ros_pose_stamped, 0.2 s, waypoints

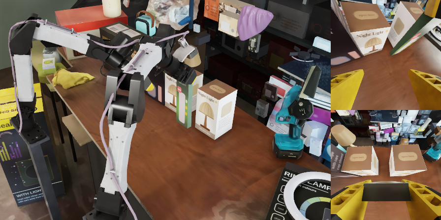R 490 -72 248, 70 0 -71, 2 -100 2, 60. L 417 60 179, 59 -46 -66, -39 -88 27, 91. Camera -256 -856 884, 52 62 -59, 77 -64 0
right_pose: {position: {x: 0.4902, y: -0.0723, z: 0.2480}, orientation: {x: 0.924, y: 0.010, z: 0.381, w: 0.004}}
right_gripper: {position: 0.0598}
left_pose: {position: {x: 0.4173, y: 0.0604, z: 0.1791}, orientation: {x: 0.902, y: -0.136, z: 0.356, w: 0.202}}
left_gripper: {position: 0.0912}

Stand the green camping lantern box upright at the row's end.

right_pose: {position: {x: 0.4942, y: -0.0604, z: 0.2453}, orientation: {x: 0.924, y: 0.019, z: 0.381, w: -0.006}}
right_gripper: {position: 0.0185}
left_pose: {position: {x: 0.4172, y: 0.0604, z: 0.1791}, orientation: {x: 0.902, y: -0.136, z: 0.356, w: 0.202}}
left_gripper: {position: 0.0915}
